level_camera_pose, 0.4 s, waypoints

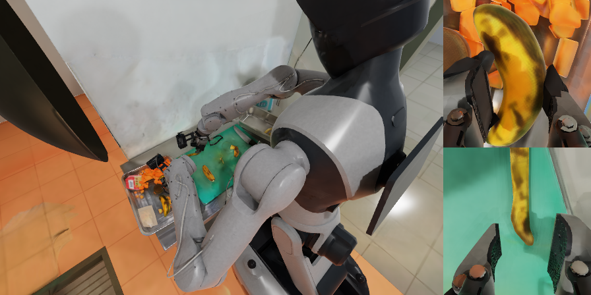R -131 808 634, -36 93 1, -29 -12 95, 38. L -237 819 460, -37 87 33, 66 -1 76, 33. Camera 859, 0 78 62, 100 0 0
R467702409464593501471488595038 L441705365463587533566499576033

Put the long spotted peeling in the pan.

R467702408464593500471488595038 L441706365463587533566499576053
